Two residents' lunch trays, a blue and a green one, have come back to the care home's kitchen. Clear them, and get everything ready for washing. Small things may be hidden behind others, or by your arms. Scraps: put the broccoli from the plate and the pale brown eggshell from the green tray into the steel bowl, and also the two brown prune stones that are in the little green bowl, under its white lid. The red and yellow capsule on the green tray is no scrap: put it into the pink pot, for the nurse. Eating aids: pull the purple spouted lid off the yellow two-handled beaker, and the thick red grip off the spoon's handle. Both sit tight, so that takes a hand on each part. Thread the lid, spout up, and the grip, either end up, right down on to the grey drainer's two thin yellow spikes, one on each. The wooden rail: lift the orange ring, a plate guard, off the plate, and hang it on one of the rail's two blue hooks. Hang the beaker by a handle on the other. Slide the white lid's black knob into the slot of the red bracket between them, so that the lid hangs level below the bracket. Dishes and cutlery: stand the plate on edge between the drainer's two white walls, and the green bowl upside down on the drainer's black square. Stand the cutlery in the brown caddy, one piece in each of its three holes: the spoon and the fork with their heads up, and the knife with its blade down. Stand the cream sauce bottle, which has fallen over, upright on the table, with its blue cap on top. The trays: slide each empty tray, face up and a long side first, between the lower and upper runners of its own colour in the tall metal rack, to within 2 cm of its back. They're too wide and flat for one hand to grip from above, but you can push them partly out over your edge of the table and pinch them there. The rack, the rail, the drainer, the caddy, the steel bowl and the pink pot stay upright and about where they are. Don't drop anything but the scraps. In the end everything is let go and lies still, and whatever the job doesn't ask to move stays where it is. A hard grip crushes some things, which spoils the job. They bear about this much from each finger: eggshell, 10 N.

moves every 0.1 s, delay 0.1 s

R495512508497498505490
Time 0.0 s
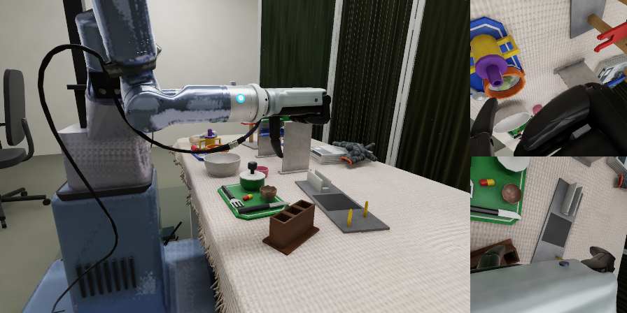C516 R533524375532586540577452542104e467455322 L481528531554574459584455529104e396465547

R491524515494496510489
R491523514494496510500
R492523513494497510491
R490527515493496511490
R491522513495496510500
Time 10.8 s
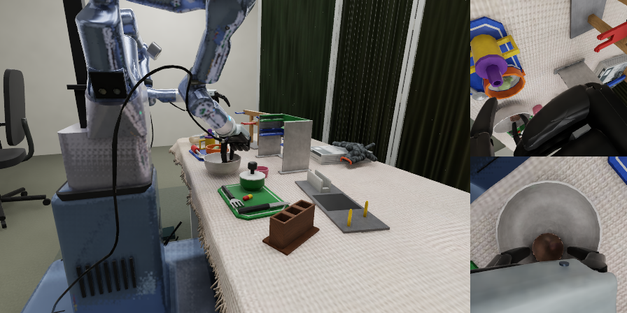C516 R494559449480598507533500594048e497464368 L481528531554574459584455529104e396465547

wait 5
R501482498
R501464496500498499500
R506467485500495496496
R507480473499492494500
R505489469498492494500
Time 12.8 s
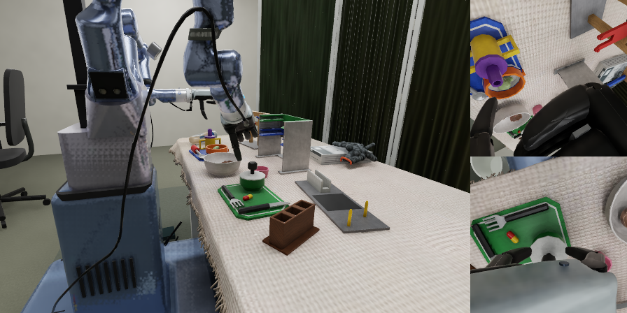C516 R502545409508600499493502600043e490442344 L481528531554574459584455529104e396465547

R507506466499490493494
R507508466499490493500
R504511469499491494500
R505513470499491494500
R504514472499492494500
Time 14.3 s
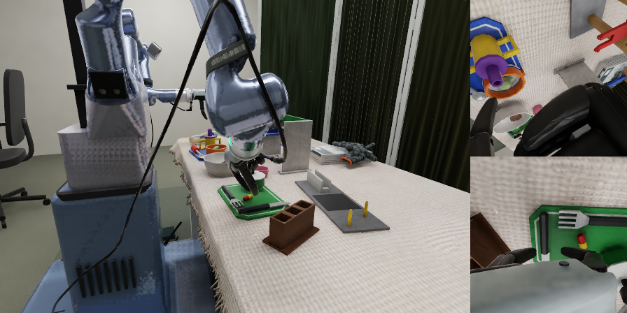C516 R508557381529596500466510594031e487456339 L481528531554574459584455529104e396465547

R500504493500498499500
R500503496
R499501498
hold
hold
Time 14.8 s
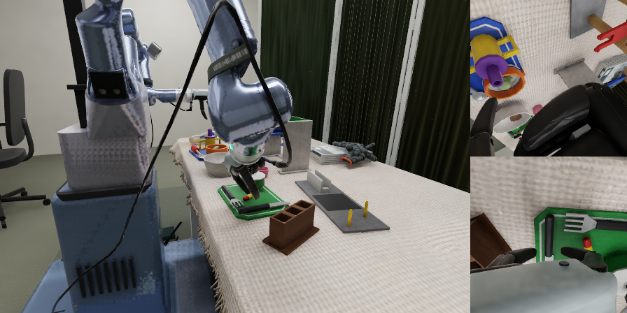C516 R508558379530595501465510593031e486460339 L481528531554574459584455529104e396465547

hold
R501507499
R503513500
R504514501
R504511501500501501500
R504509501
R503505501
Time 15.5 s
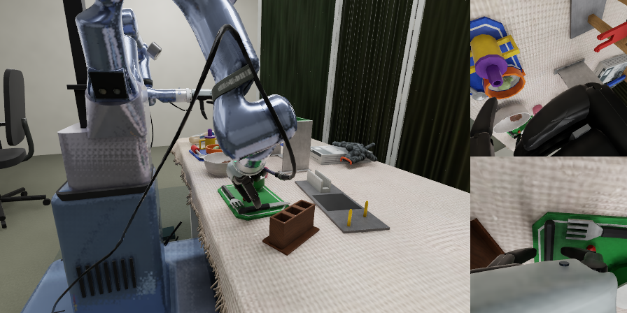C516 R510564379528596500465510593031e486465340 L481528531554574459584455529104e396465547

R502504501
R502505501
R503506501
R503506501
R503505501
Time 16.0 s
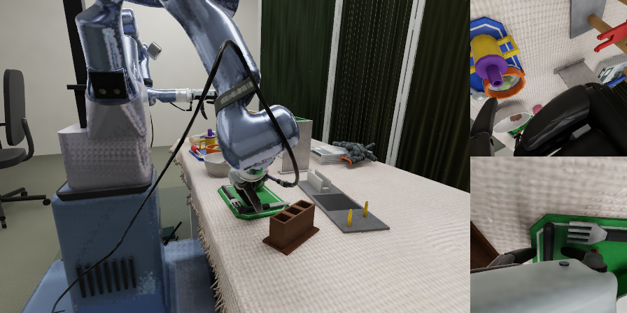C516 R510566380528596501465510593031e485469341 L481528531554574459584455529104e396465547

R502504501500501500471
R502503500499501499472
R502501499499501499493
R502501499499501500493
R502501499500500500493
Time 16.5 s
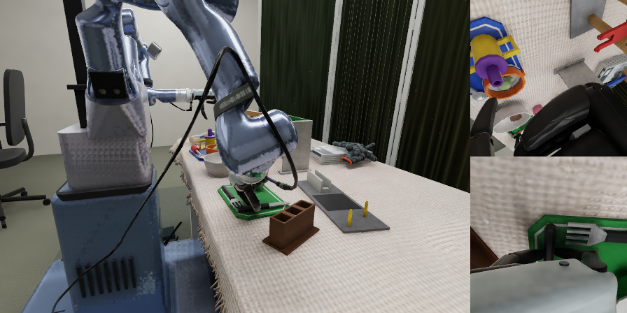C516 R510567380528596501466509593012e485470341 L481528531554574459584455529104e396465547

R502501499
hold
hold
hold
R500481500
R500461499500501501493
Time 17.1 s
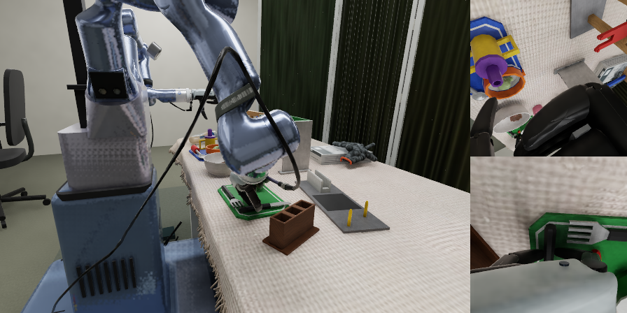C516 R510565379528596500466510593012e485468341 L481528531554574459584455529104e396465547

R503455498505506504493
R502461496509511508493
R503467494510512509493
R505471495511512509493
R504475494511512509493
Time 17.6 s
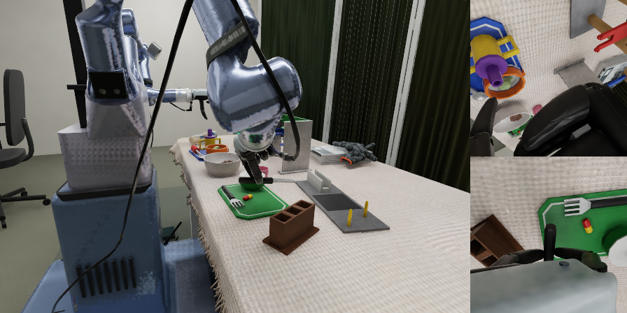C516 R511547377515599508483494598012e484457336 L481528531554574459584455529104e396465547

R505476494511512509493
R505478494511512509493
R505479494511512508493
R503482494510512508493
R504484494510512508493
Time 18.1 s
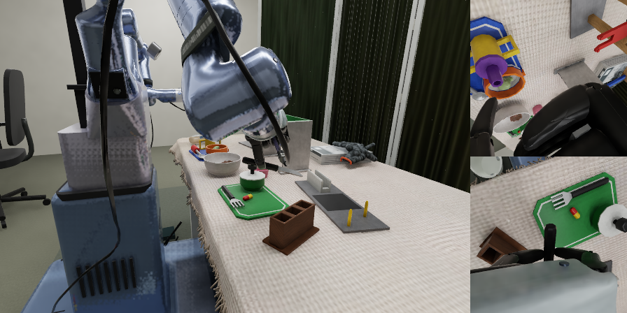C516 R513537373500597524508476597012e479459331 L481528531554574459584455529104e396465547

R504486494511513509493
R504488494511513509493
R504489494510512509493
R505489494510512508493
R504491494511512508493
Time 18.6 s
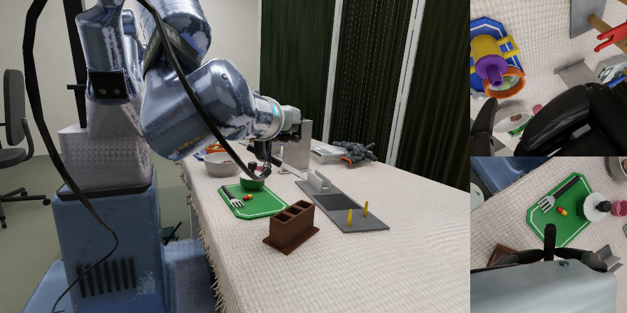C516 R515532369491590542536464586012e474461327 L481528531554574459584455529104e396465547

R503492494511512509493
R504493493510512508493
R505494493510513508493
R504496493510513509493
R504496493510513509493
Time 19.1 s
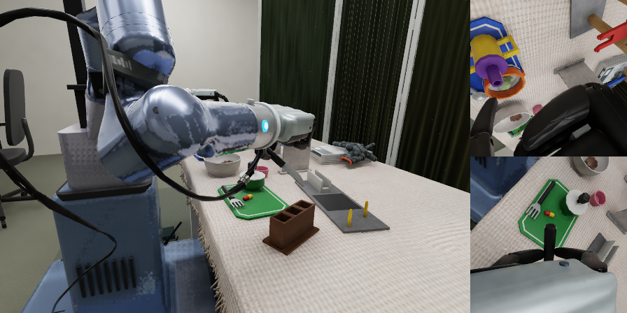C516 R516530364487578562564459565012e469464324 L481528531554574459584455529104e396465547

R504496493510512509493
R504495493510512509493
R504496493510513509493
R504496492510513509493
R504496492510513509493
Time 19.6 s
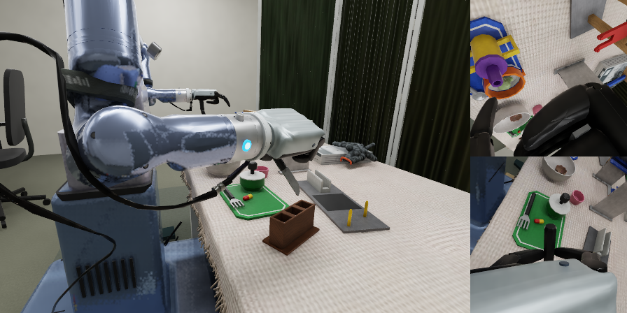C516 R517529361490563577583463541012e465463322 L481528531554574459584455529104e396465547

R504496492510513509493
R504497492509513509493
R505497491509513509493
R505497491510513509493
R504498491510513509493
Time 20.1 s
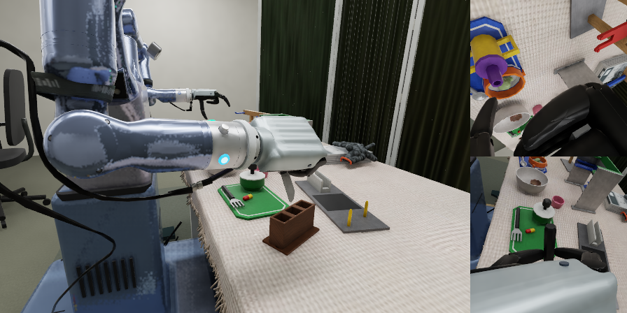C516 R519529357500547588596475514012e462460320 L481528531554574459584455529104e396465547

R504499492510513509493
R504499492509513509493
R504499492509512508493
R505499491509511508493
R504499494506508505493
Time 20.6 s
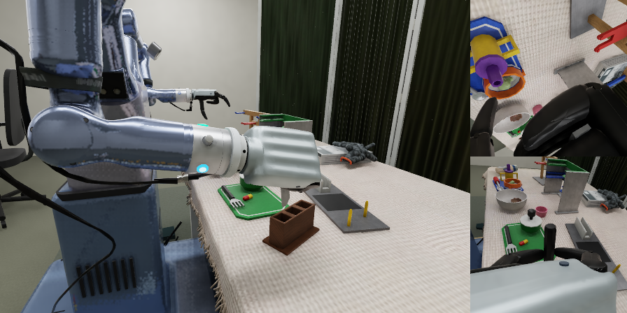C516 R520530354511534594599490492012e461458319 L481528531554574459584455529104e396465547

R504498494505508505493
R504499493507510507493
R503499493506508505493
R502498496502504501493
R502497498
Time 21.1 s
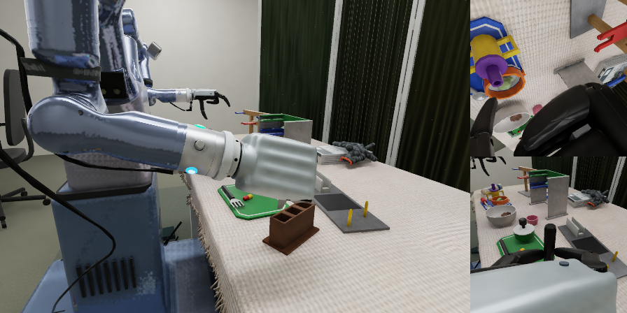C516 R520531352520527594598501479012e460455318 L481528531554574459584455529104e396465547

R503497499
R502497498
R502497498
R502497499
R501498500
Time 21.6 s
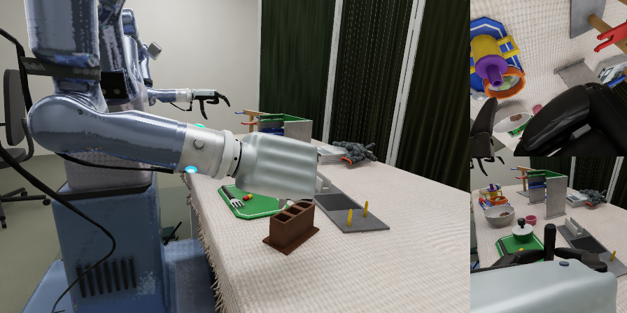C516 R521530351520527594598500479012e460456318 L481528531554574459584455529104e396465547

hold
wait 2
R500506500
R500513500
R497519500501499497493
R496522500500499494493
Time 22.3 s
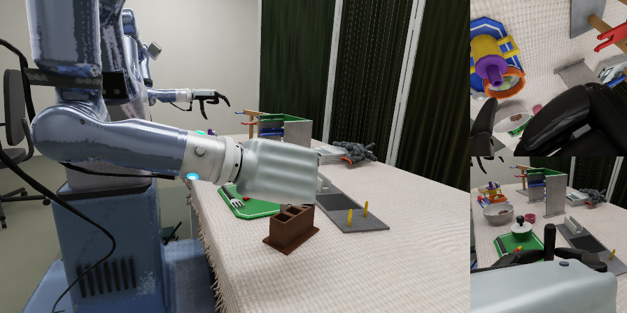C516 R521534351521526594598498479012e459461319 L481528531554574459584455529104e396465547

R495521501500499493493
R496516501500500494493
R496513501500500496493
R498507501
R499506501500500498493
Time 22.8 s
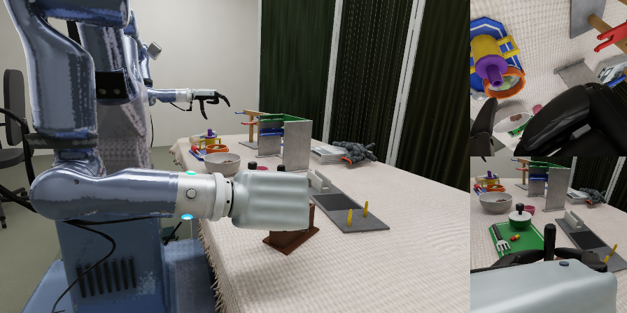C516 R519542351523525594597489479012e455475322 L481528531554574459584455529104e396465547

R498507501500500497493
R497509502500499498493
R498507501500499498493
R498507501500500497493
R498508501
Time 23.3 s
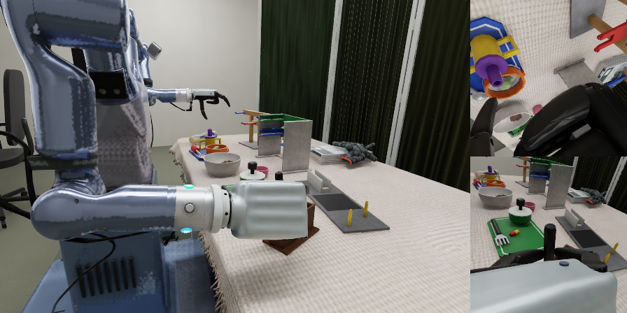C516 R519546351524524594597484480012e453481324 L481528531554574459584455529104e396465547

R498505501
hold
hold
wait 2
R499501501501500500521
R499501501500500500521
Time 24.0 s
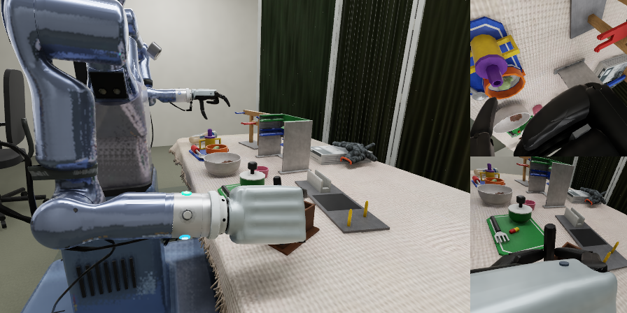C516 R518547351524523594596484479012e452483325 L481528531554574459584455529104e396465547

R500500501500499500510
hold
hold
hold
R496499486
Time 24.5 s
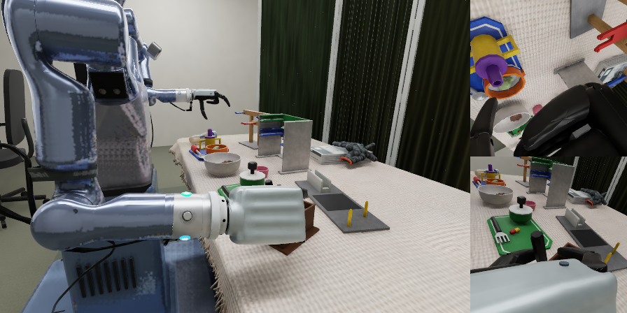C516 R518547351524523594597484480021e451482324 L481528531554574459584455529104e396465547

R491498471
R481483471496499500500
R474467480495497500500
R473456491495496500500
R472457502492494501500
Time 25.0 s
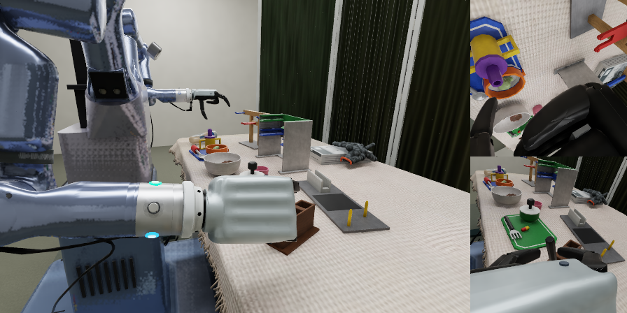C516 R507533340519532593597483486021e450470319 L481528531554574459584455529104e396465547

R480469519493494502500
R489484530493494502500
R493490537493493502500
R497495535492494502500
R499500536494495502500
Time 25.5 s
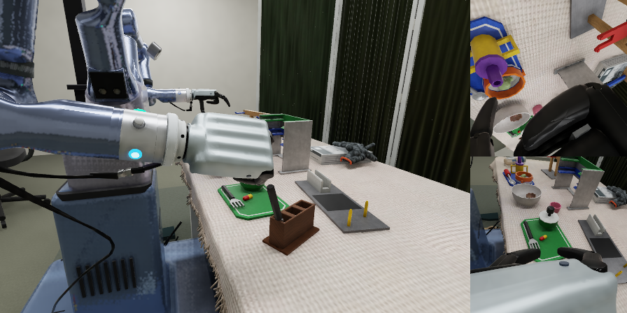C516 R503526354509546588599483499021e453454316 L481528531554574459584455529104e396465547

R500502536494495502500
R501501520496497502500
R501505519496496502505
R500511527492495501505
R499512535492494502500
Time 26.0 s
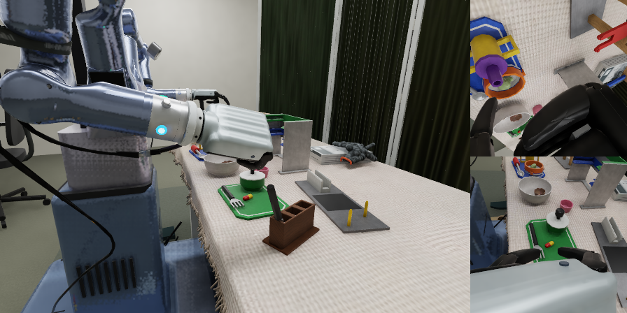C516 R502529369500557582599486509023e459450318 L481528531554574459584455529104e396465547

R500507521497497502500
R499512516497497501500
R498522520492495501500
R497525527492494502500
R499514515496497502500
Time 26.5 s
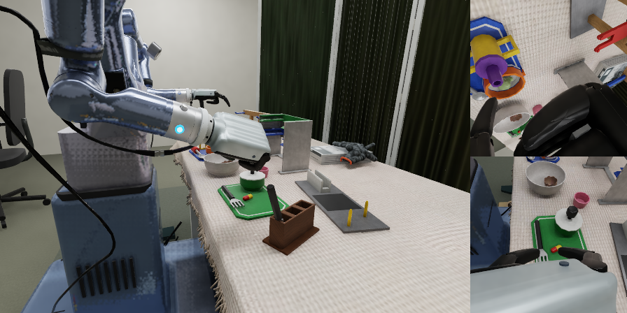C516 R502538381492567574597490520023e464454320 L481528531554574459584455529104e396465547

R498518510497497502500
R498528511493496501500
R496530514493495501500
R499519509496497501500
R499516506497498501500
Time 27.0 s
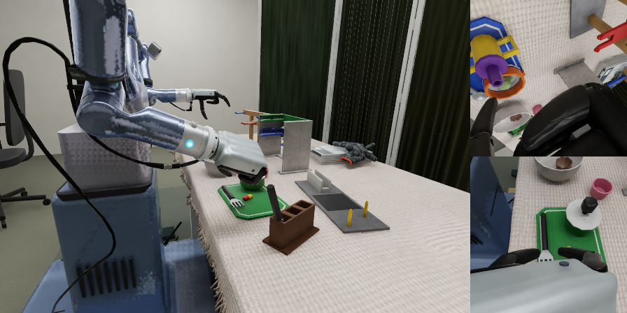C516 R500549386485573566596495527023e467462323 L481528531554574459584455529104e396465547

R499516506497498501500
R498515507497498501500
R500512505497498500500
R500510504
R500508503498499500500
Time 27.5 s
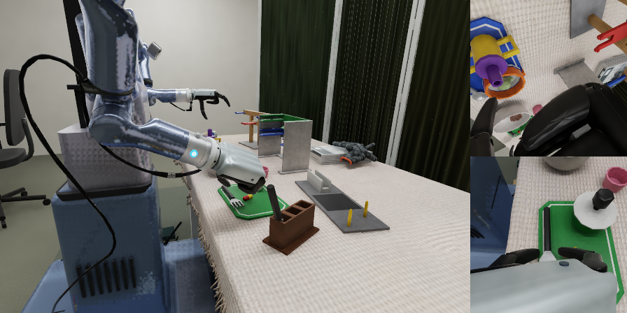C516 R499556389482576562595497531023e469466325 L481528531554574459584455529104e396465547

R500507503
R500507504499499500500
R500507503
R500507503499499501500
R501504501
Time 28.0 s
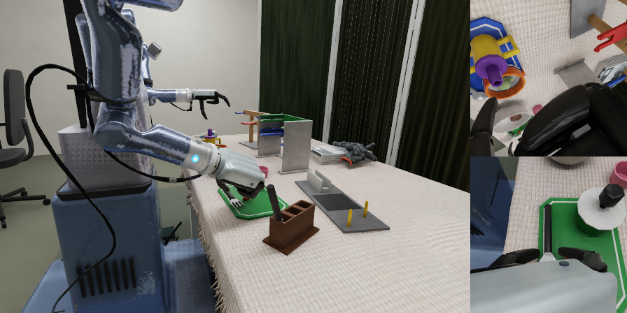C516 R498560390480578559594499533023e469469326 L481528531554574459584455529104e396465547

hold
hold
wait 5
R498506505
R497511509
R496512510500500499500
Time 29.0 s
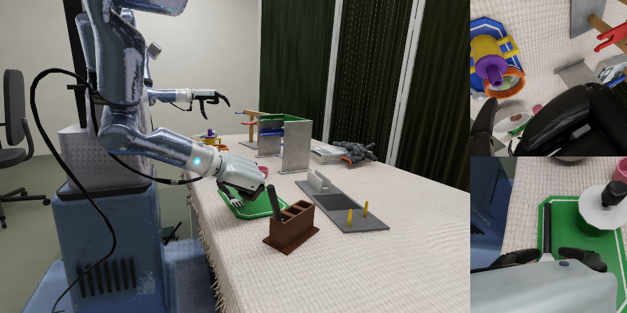C516 R498562392480578559594499534023e469471327 L481528531554574459584455529104e396465547

R498507504
R499505503
R499505504
R498506505
R499506504
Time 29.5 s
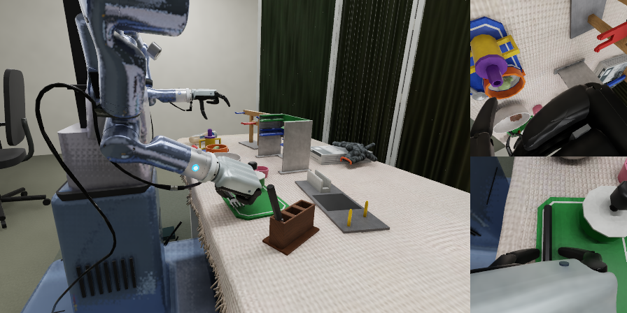C516 R497566395480578559594498534023e468476329 L481528531554574459584455529104e396465547

R499506504
R498506504
R498504503
R498503501499501500474
R498503500499500501474
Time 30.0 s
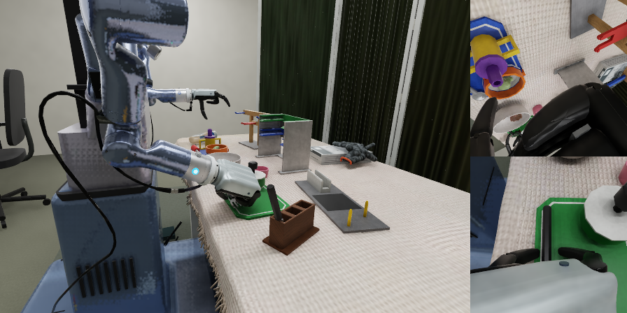C516 R497567396481579558594498533011e468478330 L481528531554574459584455529104e396465547

R498501500500500501494
R498501500500500500494
R499501500500500500494
hold
hold
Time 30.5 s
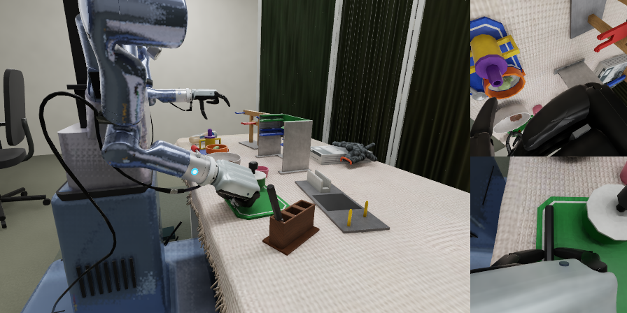C516 R497567396482579559594498533011e468477329 L481528531554574459584455529104e396465547

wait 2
R499481499
R500462498499500499494
R510465489494502493494
R516477480490503489494
R517487475488504488494
R518492475488504487494
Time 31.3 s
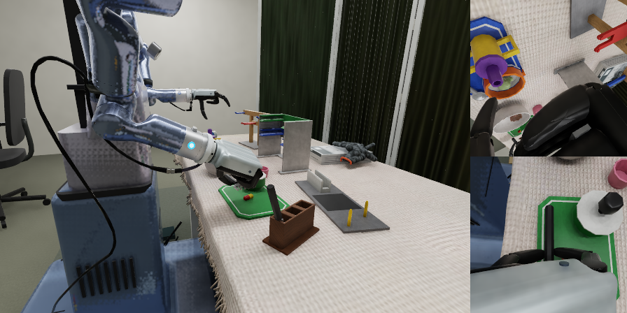C516 R501555388494590544594490532011e467471326 L481528531554574459584455529104e396465547

R517492477488505488494
R517491478486504488494
R517489479486505490494
R517488480486505491494
R516486481486505492494
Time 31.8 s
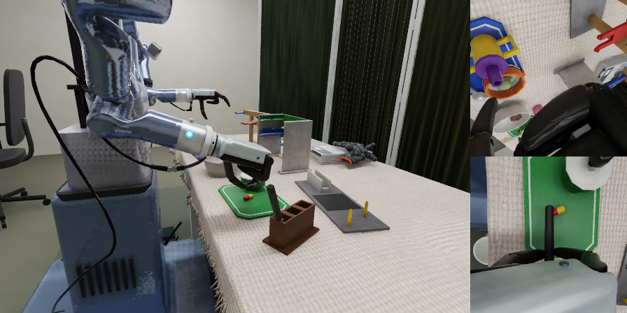C516 R508552377512597520593482531011e465473325 L481528531554574459584455529104e396465547

R515485482485505492494
R515483483485506493494
R515483484485506493494
R515483484485506494494
R514484484485506495494
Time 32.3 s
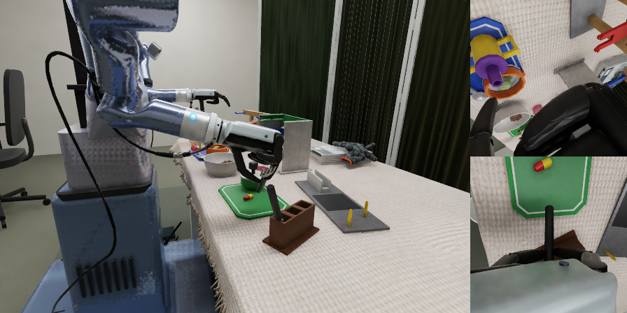C516 R515545368523597488594481530011e467476328 L481528531554574459584455529104e396465547

R514484485484505495494
R513486486484505495494
R513487487484505496494
R512488487483505497494
R511490490484504498494
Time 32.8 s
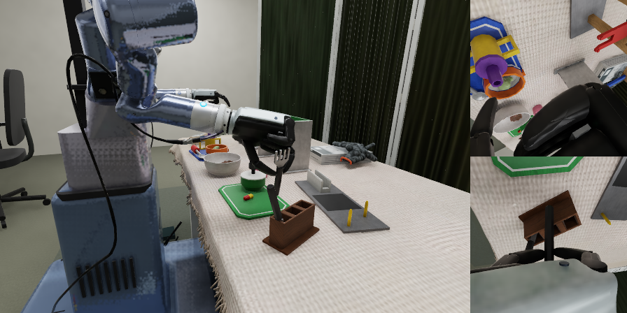C516 R521538361527586456595485529011e471480333 L481528531554574459584455529104e396465547

R510493492485504499494e502510509
R507495494490503499494e496508503
R505497496492503500494
R506496495489503501494
R506496496490502501494
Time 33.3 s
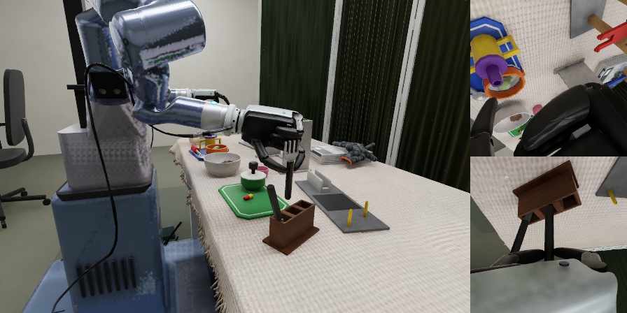C516 R525536359524573437596493528011e473485338 L481528531554574459584455529104e396465547

R505497495489502501494e499508507
R506497496488503501494e498510508
R506498497490503501494
R503498498495502500494
R500498498
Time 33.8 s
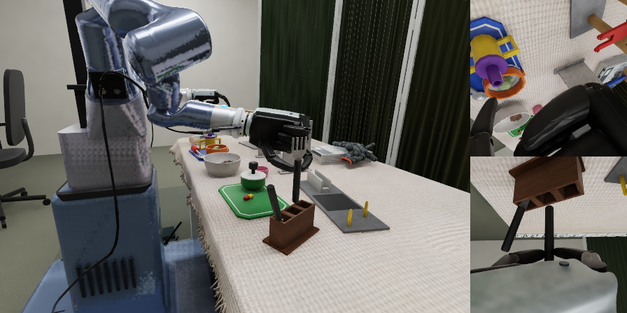C516 R527536357520562424597500526011e474487342 L481528531554574459584455529104e396465547

R500498498
R500498499
R500498499
hold
hold
hold
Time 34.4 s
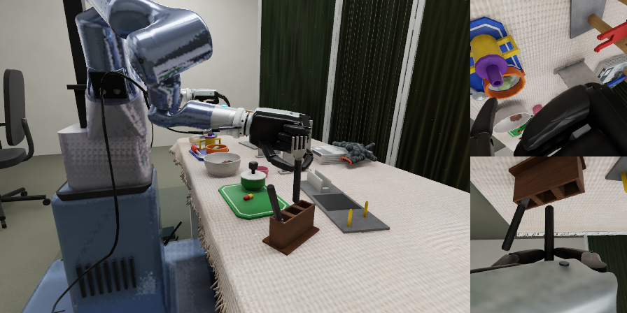C516 R527535357520561424597499525011e474488343 L481528531554574459584455529104e396465547

hold
R499506501499501501494
R498512501499501502494
R499518500502501503494
R500522498504500503494
R500522497504500503494e489505494
R499519498504500502494e490505495
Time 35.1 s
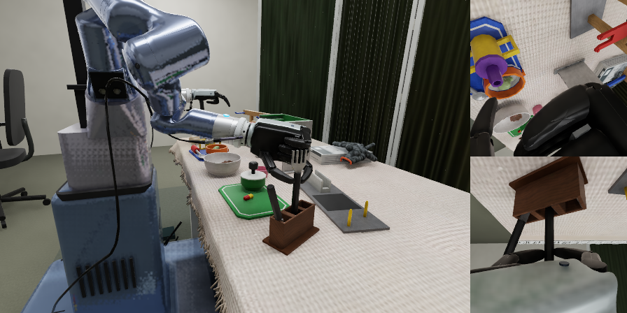C516 R527544356517565426597503524011e472490343 L481528531554574459584455529104e396465547

R500515499504500501494
R500508499
R500507499501500501494
R499509500502500501494
R499510499
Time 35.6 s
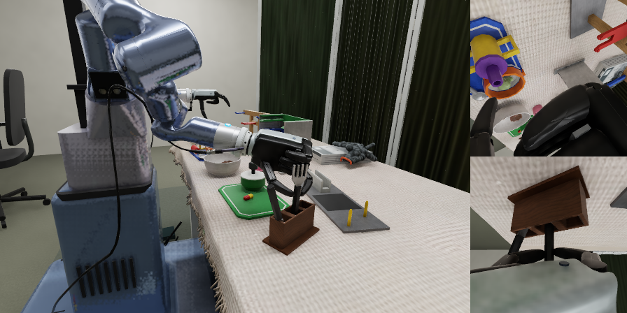C516 R528549356516568429597502524011e470491342 L481528531554574459584455529104e396465547

R499509499502500502494
R499508499
R500508498502500501494
R500506498
R499503499
